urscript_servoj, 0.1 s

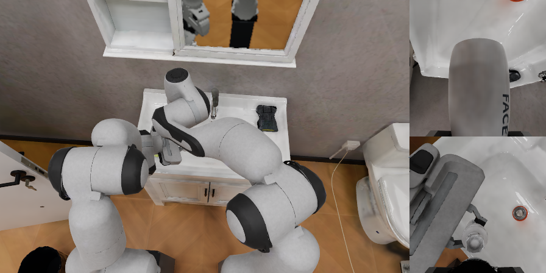R joints -4 13 36 -111 -9 122 31, 520 77 305, 0 0 -100, 76 -65 0, 30. L joints -3 23 5 -135 -101 112 21, 515 80 150, 32 -90 -31, 94 34 0, 34. Camera 4 -35 1185, 46 2 -89, 7 -100 1
servoj([-0.0614, 0.2287, 0.6229, -1.9390, -0.1553, 2.1238, 0.5486]) # right
rq_move(158) # right
servoj([-0.0609, 0.3968, 0.0903, -2.3477, -1.7561, 1.9492, 0.3644]) # left
rq_move(143) # left

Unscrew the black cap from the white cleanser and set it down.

servoj([-0.0649, 0.2238, 0.6240, -1.9425, -0.1521, 2.1231, 0.5448]) # right
rq_move(255) # right
rq_move(255) # left
